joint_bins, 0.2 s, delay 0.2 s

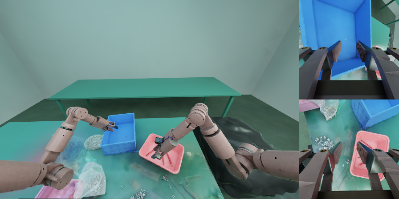R joints -54 98 71 -104 32 108 -21, 372 -15 241, 12 45 -88, 97 -26 0, 36. L joints -116 -95 89 -97 -20 90 -32, 605 292 177, 40 -39 -83, 8 -89 45, 38. Torso joints 138. Base. Camera 51 0 786, 85 2 -53, 1 -100 -2

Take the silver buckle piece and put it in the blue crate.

128 128 128 128 128 128 128 116 128 128 128 128 128 128 128 127 128 128 128 128
